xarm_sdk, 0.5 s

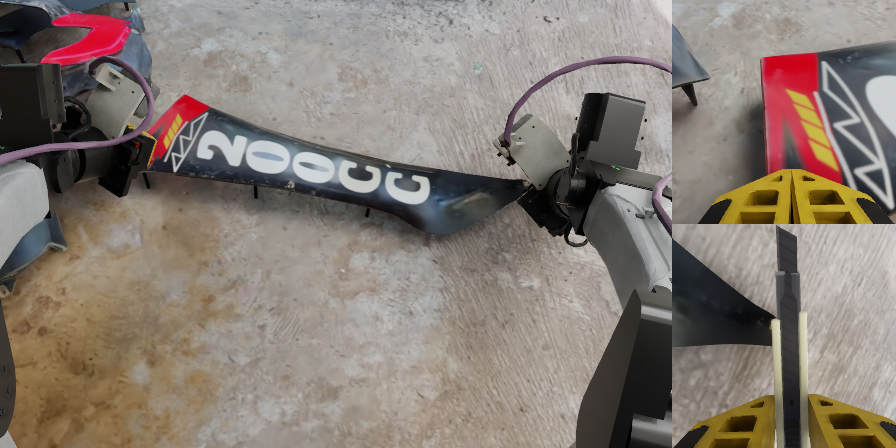R 406 -338 79, 48 -15 -87, 53 -74 42, 15. L 472 169 83, 57 -47 -68, -59 -81 6, 0. Camera 4 11 856, 42 -9 -91, -4 -100 8
right.set_servo_cartesian([405.6, -337.6, 79.1, 154.0, -15.7, 43.0])
right.set_gripper_position(138)
left.set_servo_cartesian([472.3, 169.1, 82.6, 174.9, -47.3, -32.2])
left.set_gripper_position(0)

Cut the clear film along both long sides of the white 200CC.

right.set_servo_cartesian([444.4, -278.9, 108.9, 136.3, -8.7, 63.2])
right.set_gripper_position(0)
left.set_servo_cartesian([458.4, 173.6, 58.4, 173.5, -41.9, -29.7])
